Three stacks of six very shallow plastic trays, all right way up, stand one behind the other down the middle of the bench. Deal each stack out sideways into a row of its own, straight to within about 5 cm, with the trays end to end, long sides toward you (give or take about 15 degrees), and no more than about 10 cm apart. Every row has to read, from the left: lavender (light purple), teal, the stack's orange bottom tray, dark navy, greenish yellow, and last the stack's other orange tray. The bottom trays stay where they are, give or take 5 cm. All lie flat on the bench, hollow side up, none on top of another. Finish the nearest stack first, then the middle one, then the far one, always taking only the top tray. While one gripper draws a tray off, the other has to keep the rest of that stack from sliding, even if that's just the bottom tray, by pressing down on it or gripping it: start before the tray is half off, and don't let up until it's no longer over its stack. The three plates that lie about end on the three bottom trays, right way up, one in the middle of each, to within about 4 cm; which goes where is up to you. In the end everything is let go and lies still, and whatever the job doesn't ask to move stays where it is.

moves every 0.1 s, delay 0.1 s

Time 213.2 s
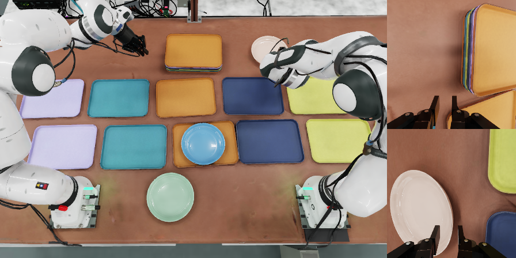C568 R602745435499588548502548412030e607612325 L446733445546589500589454500021e386624340

L580502536500498504500
L571503533500498504500
L548504526500498504500
L530505521500498504500
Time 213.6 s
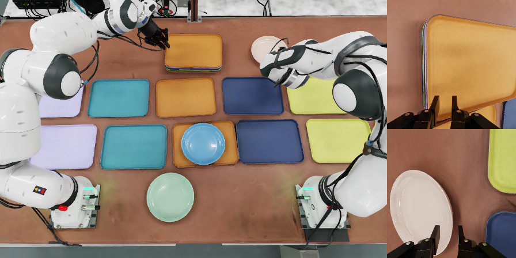C568 R602745435499588548502548412030e607612325 L468731451546589500589454501021e395634345

L512506515500498504500
L503505510501498504500
L499504506501498504500
L499503503501498505500
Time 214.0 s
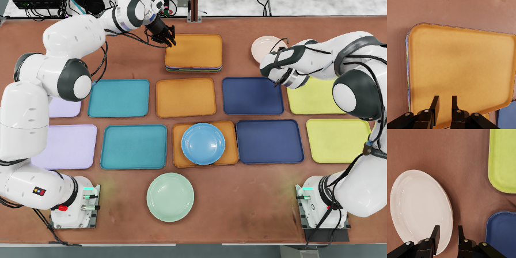C568 R602745435499588548502548412030e607612325 L473732455547588500588453501021e398642348

L499502502500499505500
L499502502500499505500
L501502501500499504500
L502503501
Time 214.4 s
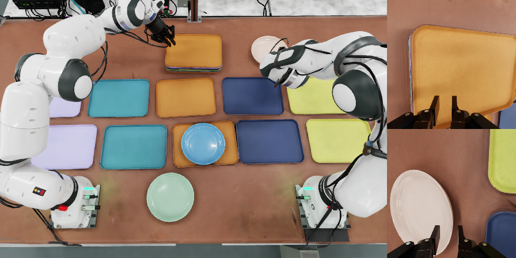C568 R602745435499588548502548412030e607612325 L473732456545590500590455501021e398643348

L502503500
L500502500
hold
L498499501
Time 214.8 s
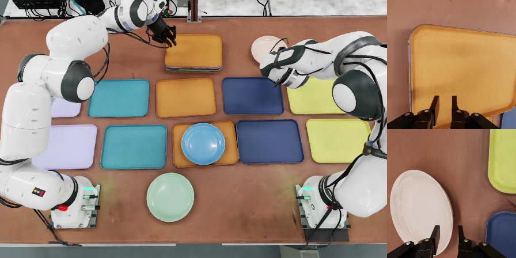C568 R602745435499588548502548412030e607612325 L473733456543590500590457502021e399644348

hold
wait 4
R500502500 L503496498
R500503501 L507491497
R500509503 L507491497
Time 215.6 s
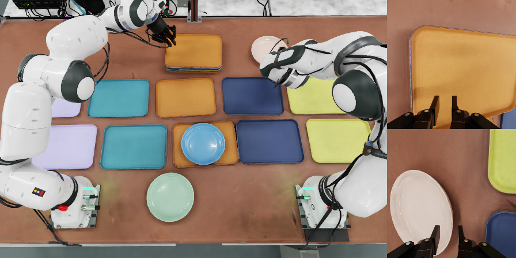C568 R602745435499588548502548412030e607612325 L473733456543590500590457502021e399644348

R499514506 L507493497
R499521509 L505495497
R500527513 L503497497
R502526516 L502498497
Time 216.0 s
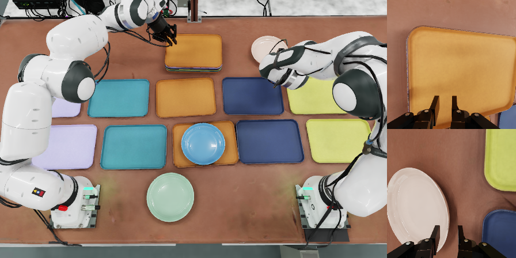C568 R601748434498589546501546411030e607613327 L474731456543590500590457502021e400644348

R502524519 L502498497
R502517519 L502498497
R501512518 L502498497
R500507516 L501498498
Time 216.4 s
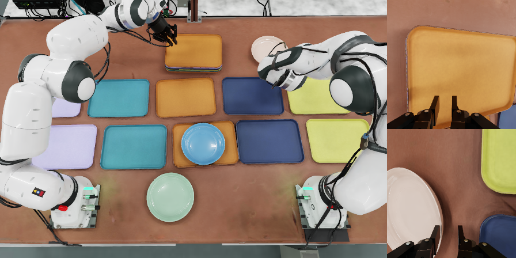C568 R601752435499589546501546411030e608615330 L475731456543590500590457502021e400644348

R500505515 L500498499
R501504514503500499470 L499498499
R501505513503500499470 L499498499
R501506511502501499471 L499499499
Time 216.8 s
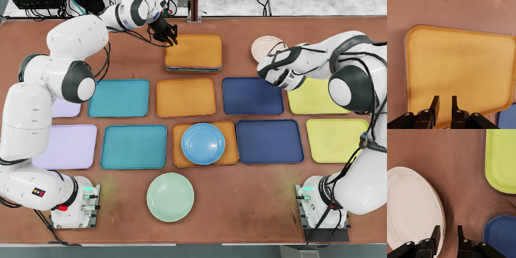C568 R601753436499588547502547412020e608616331 L475731456543590500590457502021e400644348

R501506508501501500488
R501506503
R501504500 L499501498
R501502499 L499501498
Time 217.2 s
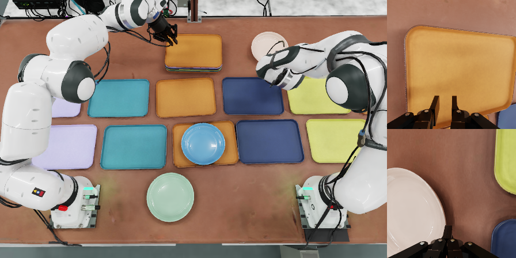C568 R601754439499588548502548412000e607618333 L475731456543590500590457502021e400643348

L499501499
R499498499 L499500499
R499498498
R499498498
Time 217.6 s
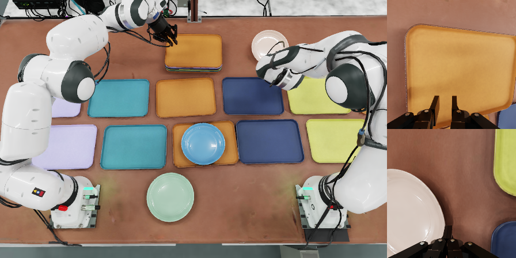C568 R601755439499588548501548412000e608619333 L475731455543590500590457502021e400643348

R499498498
R499498499
R500498499
R500498499
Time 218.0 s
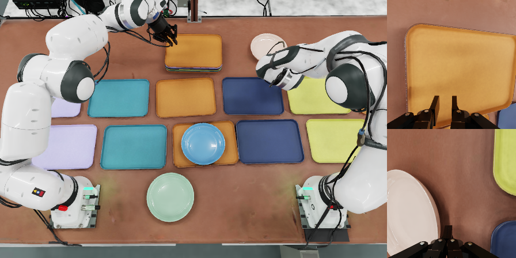C568 R601755439499588548501548412000e608619333 L475731455543590500590457502021e400643348

R500498499
R500498499
R500493499
R500488499
R500480499
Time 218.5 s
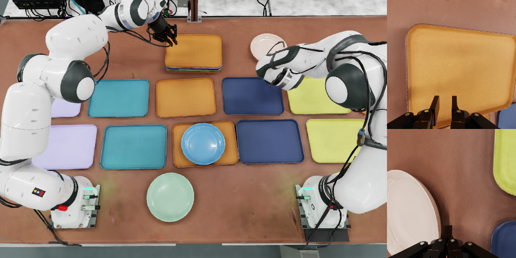C568 R601755439500588548501548412000e607618333 L475731455543590500590457502021e400643348

R499472498
R497474496
R496480493
R497488491
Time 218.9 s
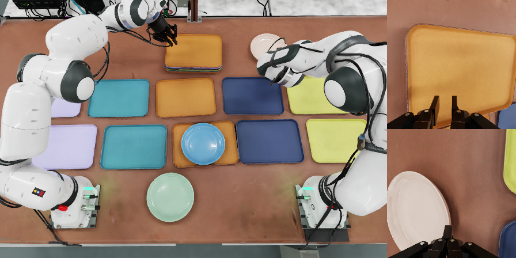C568 R601748441500587550503550413000e606617330 L475731455543590500590457502021e400643348

R500494489498501502500
R501497489497501501500
R501498489497501501500
R501497490498501501500
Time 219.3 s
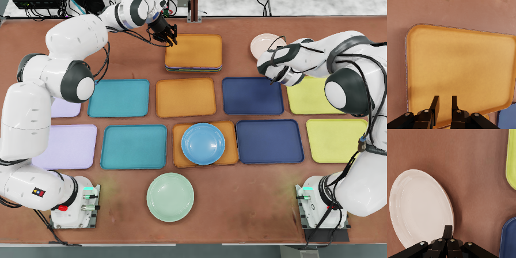C568 R601748441500587550503550413000e605616329 L475731455543590500590457502021e400643348

R500496491
R499496493
R499497496
R499498498
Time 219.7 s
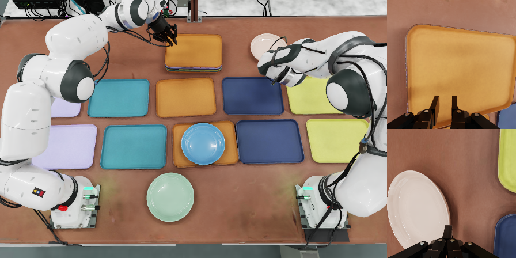C568 R601747439500587548501548413000e605614328 L475731455543590500590457502021e400643348

hold
R500501501
R501502502
R501502502
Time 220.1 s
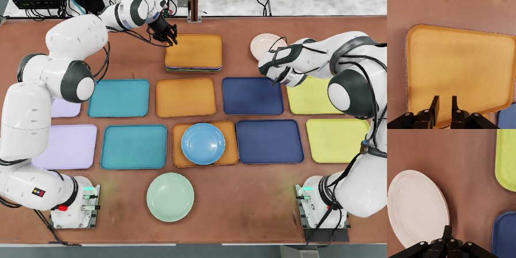C568 R601746438499588548501548412000e605614327 L475731455543590500590457502021e400643348

R501502502
R501502502
R501502502
R501502502
R501502502
R501502502
R501502502
R501502502
R501502502
R501502502
R501502502
R500501502
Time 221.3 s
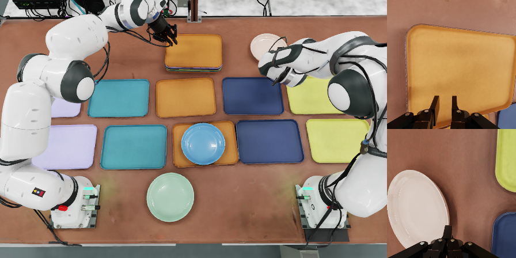C568 R601746438499588548502548412000e605614327 L475731455543590500590457502021e400643348

R500501502500501500517
R499500503500500500517
R499500503500500500516
R499500503
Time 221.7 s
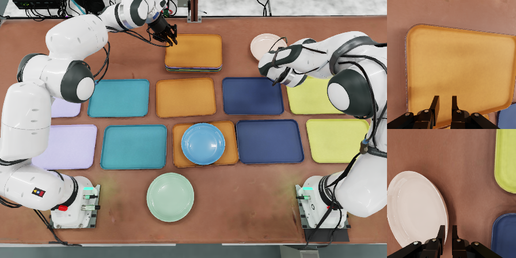C568 R601747438500588548501548412015e605614327 L475731455543590500590457502021e400643348

R499496501
R499493498
R499483491
R497474484
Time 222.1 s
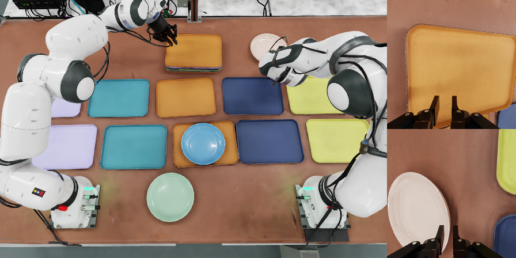C568 R602746439500587549502549413017e605614326 L475731455543590500590457502021e400643348

R495479481499500501513
R494487477499500502513
R496500477498499502512
R499509480
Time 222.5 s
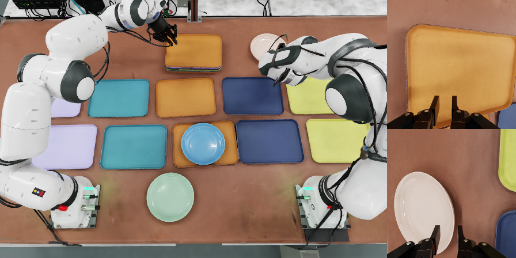C568 R601743438501587549502549413029e603613324 L475731455543590500590457502021e400643348

R501507484
R502502489
R503498492
R502496492
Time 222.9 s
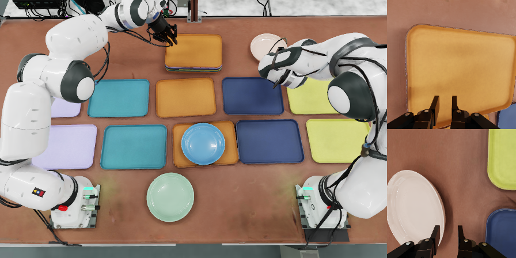C568 R601746436500588547501547412029e604613325 L475731455543590500590457502021e400643348

R501495492
R501495492
R502495492
R501495493
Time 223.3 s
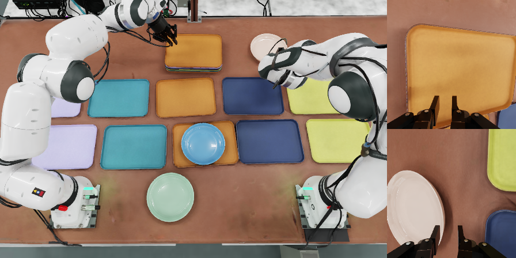C568 R601746435501588548502548412029e605612325 L475731455543590500590457502021e400643348

R501494495
R500494497
R499496498
hold
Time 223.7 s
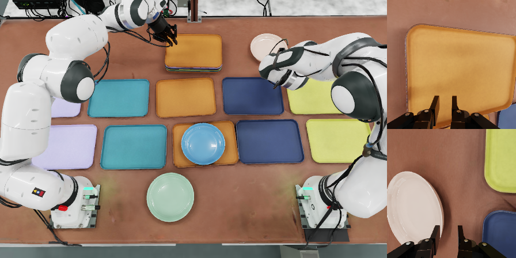C568 R602745434500588548502548412029e606611324 L475731455543590500590457502021e400643348

hold
R499503500
R500503501
R500502501
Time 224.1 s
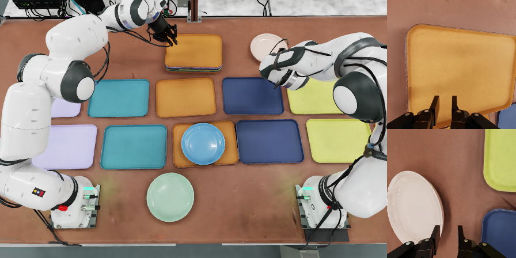C568 R601744433499588548502548412029e606611324 L475731455543590500590457502021e400643348

R500502501
R500502501
R500502501
R500502501
R500502501
R500502502
R500502502
R500501502
R501501502
R500503508
R499505514
R498507518
R498509522
R499514522
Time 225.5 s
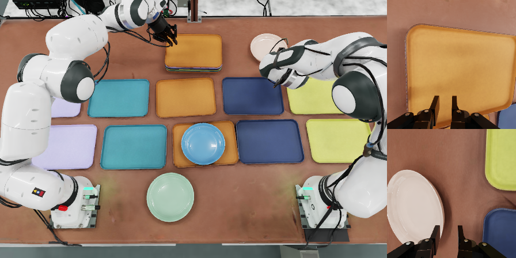C568 R601745435499588547501547412029e606612325 L475731455543590500590457502021e400643348

R499519520
R499522519
R498524518
R498519517
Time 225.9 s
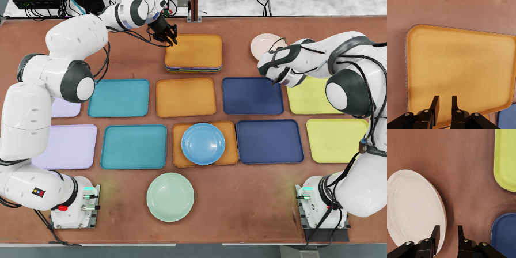C568 R601749438499588547501547412029e605615328 L475731455543590500590457502021e400643348

R498514516
R498508513
R498504510
R498501508503500500500
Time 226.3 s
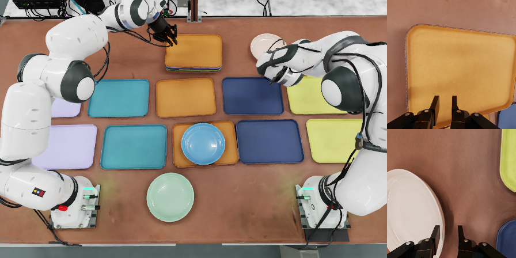C568 R601754441499589546501546411029e605619332 L475731455543590500590457502021e400643348

R498500507503500499500
R499499507503500499470
R499499507503500499470
R499500506502500499471
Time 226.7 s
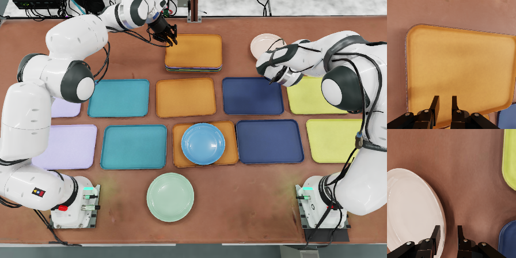C568 R601754441499588547501547412020e605619333 L475731455543590500590457502021e400643348

R499502504501500499489
R500503502
R500503500
R500502499
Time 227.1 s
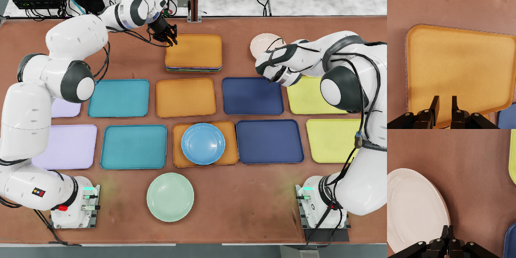C568 R600753443499588548501548412004e605620333 L475731455543590500590457502021e400643348

R500502498
R500502498
R500502498
R500502498
R500502498
R500502498
R500503498
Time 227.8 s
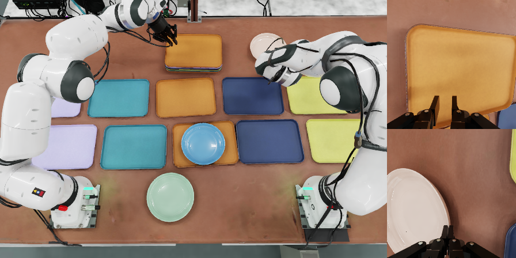C568 R600753443500588548502548412004e605620333 L475731455543590500590457502021e400643348

R500503498
R500502498
R500502498
R500495498
R500489498
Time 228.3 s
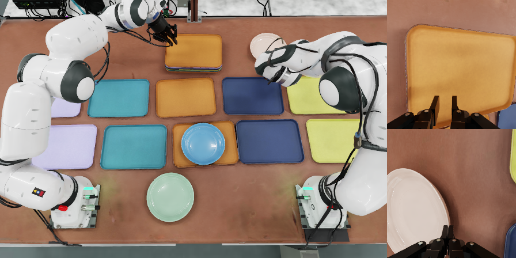C568 R600753443500587548502548413004e604620333 L475731455543590500590457502021e400643348

R500482498
R500474498
R499474499
R498476498500501503496
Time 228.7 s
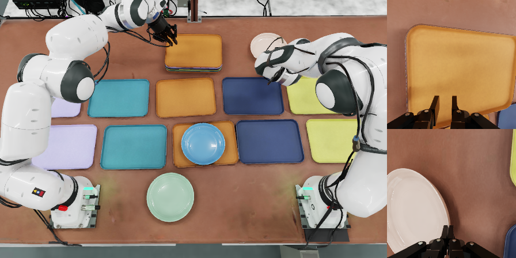C568 R601752443502588548503548412004e602620332 L475731455543590500590457502021e400643348

R497479498500501504496
R497480497500501504496
R498480497500501504496
R498480497500501504496
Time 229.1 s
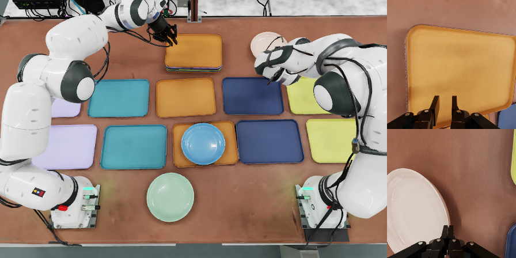C568 R601751443502588548503548412004e601619330 L475731455543590500590457502021e400643348

R498482497500500503496
R499485496
R500490496
R501495497
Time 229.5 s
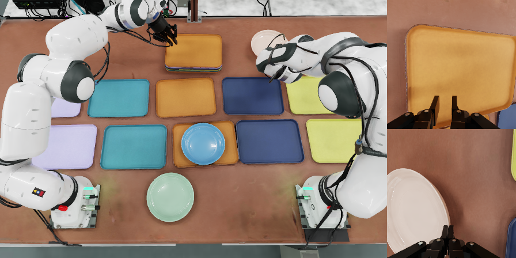C568 R600747443500588548501548412004e602617329 L475731455543590500590457502021e400643348

hold
R501502501
R500503502
R499503503
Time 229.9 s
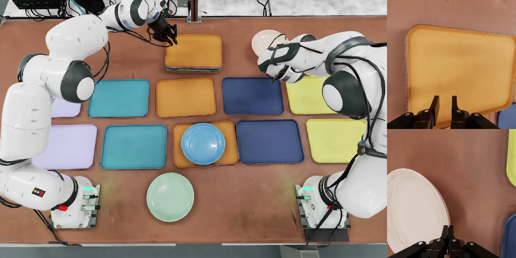C568 R601746442500588548501548412004e603615327 L475731455543590500590457502021e400643348

R499502503
R499502503
R496495501501499500496
R493488500501497500496
R476474491500489500496
R459460482500481501496
R437458467500470501496
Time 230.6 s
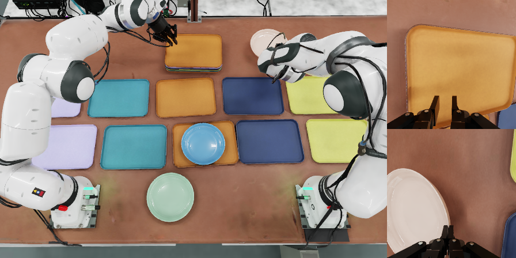C568 R598744442498588548506548412004e604614326 L475731455543590500590457502021e400643348

R423461454500462501496
R416470446500457501496
R417477445500455500496
R421485448500455500496
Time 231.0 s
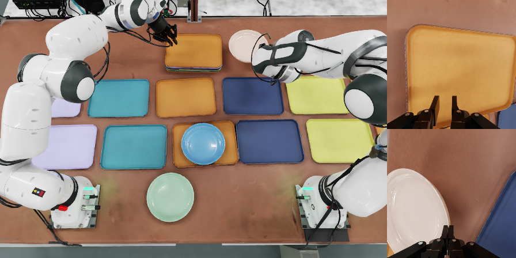C568 R570733429477588542542548423004e610606319 L475731455543590500590457502021e400643348

R422491450500456500496
R421498452500456501496
R418502453500457501496
R415508457500457502496
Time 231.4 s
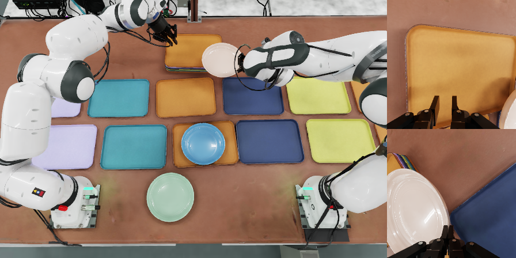C568 R546732412462589526573546450004e611604316 L475731455543590500590457502021e400643348

R412514460500457503496
R417529467500459503496
R422543473500462502496
R440546485500472502496
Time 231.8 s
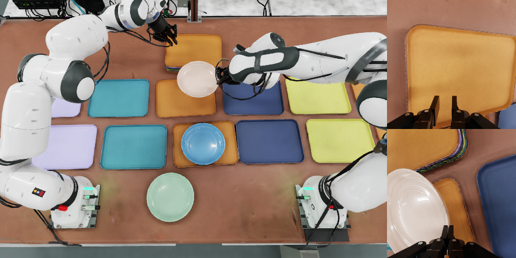C568 R522735397454588508587547486004e608607319 L475731455543590500590457502021e400643348

R454543494500480502496
R470532502500488502496
R481520505500494502496
R486514506500497502496
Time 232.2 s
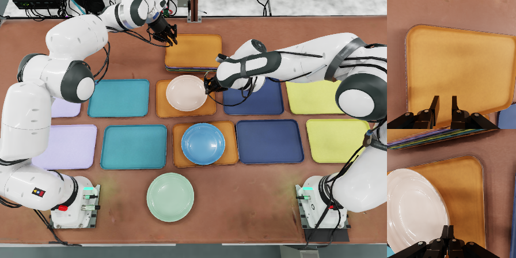C568 R513746394453588500588547499004e604614326 L475731455543590500590457502021e400643348

R489513504500498502496
R490515504
R490518503
R489518504
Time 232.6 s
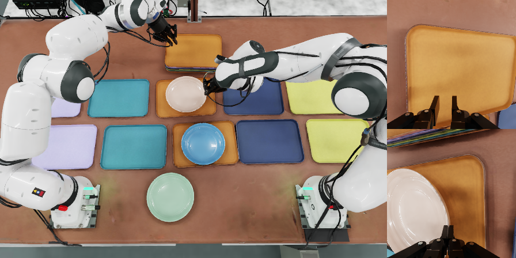C568 R513748394453588499588547500004e603616328 L475731455543590500590457502021e400643348

R489516505
R489512507
R489509507
R489507507502500503514
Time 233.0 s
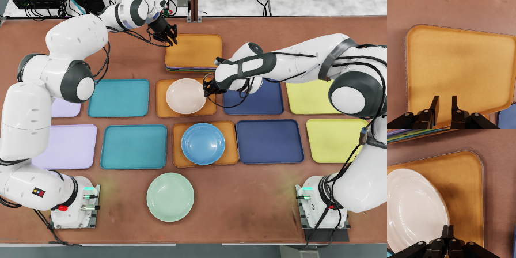C568 R513751394454589498589546500004e603617329 L475731455543590500590457502021e400643348

R490507507502500503513
R490507507501500503513
R492507505
R495506504
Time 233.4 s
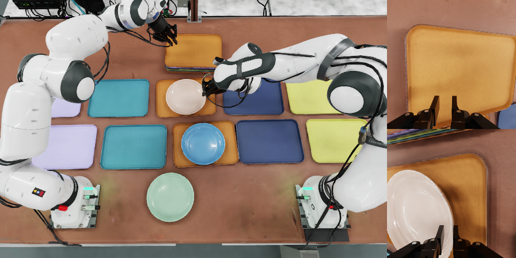C568 R512751394453588499588547501017e602618330 L475731455543590500590457502021e400643348

R497503503
R504492501
R509481499
R514473498500500499505
